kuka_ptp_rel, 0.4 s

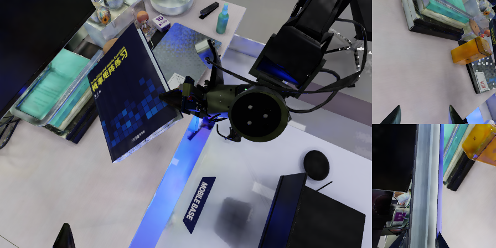R joints 83 50 60 -56 62 113, 178 -142 512, 91 19 -36, -26 -40 -88, 23. L joints 2 49 32 -16 39 -25, 258 185 393, 60 -67 -44, -24 -68 70, 41. Camera 70 -10 823, 16 -31 -94, -89 -46 0

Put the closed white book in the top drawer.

R: PTP_REL {A1 -0.71, A2 0.34, A3 1.50, A4 -2.62, A5 0.79, A6 1.80}
R: GRIP(0.0)
L: GRIP(40.0)
